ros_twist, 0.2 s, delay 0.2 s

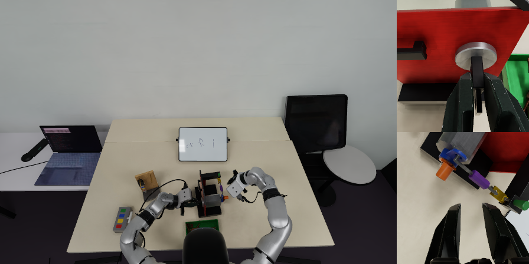R 356 -143 167, 16 46 -87, 67 60 44, 23. L 313 16 104, 7 -87 -49, -100 -7 -2, 10. Camera -55 12 1009, 67 -2 -75, -5 -100 -2

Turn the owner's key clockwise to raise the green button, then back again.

right_twist: {linear: {x: 0.004, y: -0.024, z: -0.007}, angular: {x: 0.37, y: 0.36, z: -0.50}}
right_gripper: {position: 0.023}
left_twist: {linear: {x: 0.000, y: 0.000, z: 0.000}, angular: {x: 0.00, y: 0.00, z: 0.00}}
left_gripper: {position: 0.000}
